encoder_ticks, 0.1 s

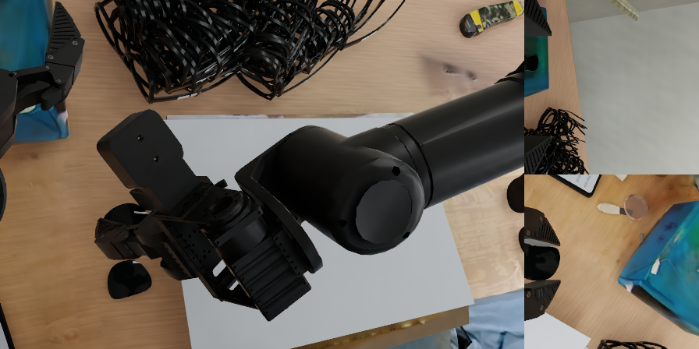R joints -87 -18 102 -122 -137 17 -69, 298 112 106, 30 27 -92, 67 -74 -1, 43. L joints 7 9 14 -155 14 70 -9, 482 239 240, 95 -13 -30, -14 -99 0, 108. Camera 153 196 759, 26 -34 -90, -10 -94 33
1059,1848,3208,659,494,2238,1262,43,2126,2146,2210,282,2204,2845,1943,108

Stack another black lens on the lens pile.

1009,1766,3205,619,514,2359,1355,35,2126,2146,2210,282,2204,2845,1943,108
